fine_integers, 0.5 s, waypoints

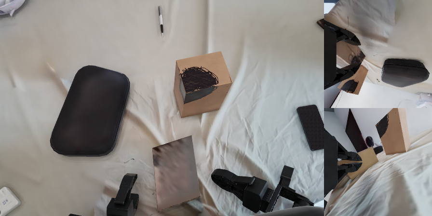R 237 -141 73, 66 66 -37, -50 1 -87, 5. L 266 100 79, 64 -35 -68, 68 -14 72, 66. Camera 151 45 904, 37 -9 -92, -23 -97 0
23742,-14105,7310,-16388,10716,-2732,469,26629,10034,7850,18915,14135,4333,6619

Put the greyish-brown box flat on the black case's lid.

23212,-13263,7043,-15861,11065,-2280,469,26551,9355,7660,18509,14484,3886,6585
